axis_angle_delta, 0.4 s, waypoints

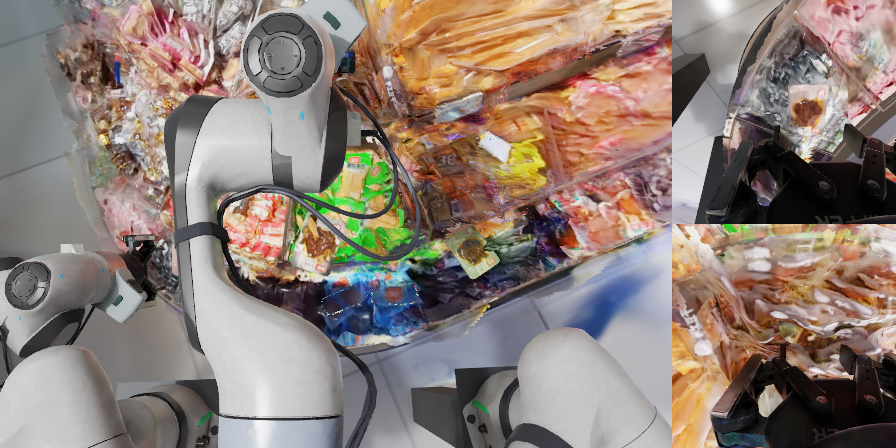R 522 34 1192, 54 -3 -84, 3 100 -1, 65. L 302 366 814, 25 -23 -94, 97 0 26, 78. Camera 78 9 1852, 28 -1 -96, -4 -100 0

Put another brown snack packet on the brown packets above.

right position: -0.3 -0.2 0.1; rotation: 0.73 0.57 -0.38 0.8; gripper: 6.4
left position: 0.0 0.0 0.0; rotation: 0.71 -0.15 -0.69 0.1; gripper: 7.8
